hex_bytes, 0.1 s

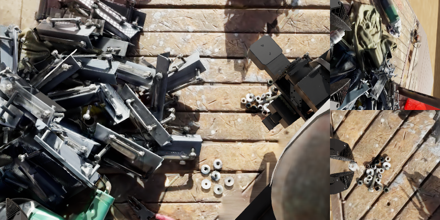R 244 965 180, 1 100 -1, 79 0 61, 20. L -326 819 -9, -29 59 75, 93 -2 37, 92. Camera 1018, 0 98 20, 100 0 0

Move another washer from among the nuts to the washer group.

7976708238147F563AE75800800800800800800000
